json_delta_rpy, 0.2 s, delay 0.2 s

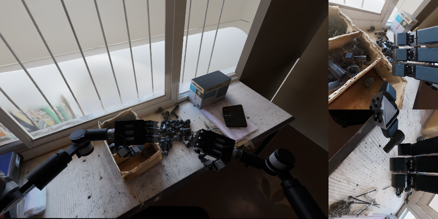R 436 -183 57, 26 2 -96, -85 -47 -24, 11, tips -113 -70 127, -101 -102 124, -64 -101 117, -42 -121 112. L 455 83 137, 45 -10 -89, 55 -75 36, 23, tips -113 70 127, -94 95 127, -73 115 123, -50 133 117. Base. Camera 40 1 779, 71 0 -71, 0 -100 0

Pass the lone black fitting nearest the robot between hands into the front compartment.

{"right": {"position": {"x": 2.4, "y": 5.1, "z": 5.9}, "rotation": {"roll": -3.8, "pitch": -2.5, "yaw": 2.3}, "grip": 0.09}, "left": {"position": {"x": 0.3, "y": -5.5, "z": 6.0}, "rotation": {"roll": -1.6, "pitch": 3.9, "yaw": 1.8}}}
